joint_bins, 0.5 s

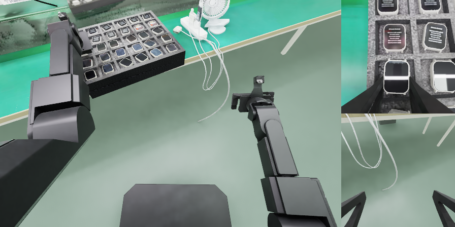R joints -5 9 -1 -87 -1 -1 33, 602 -290 -85, 85 -12 -52, -5 -99 14, 99. L joints 44 -11 9 55 0 10 -66, 749 394 10, 52 23 -82, 41 -91 0, 37. Torso joints 80. Base. Camera 217 25 428, 50 1 -87, 1 -100 0

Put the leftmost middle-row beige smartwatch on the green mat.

128 128 128 128 128 128 128 253 129 115 132 150 132 120 108 67 128 128 128 128
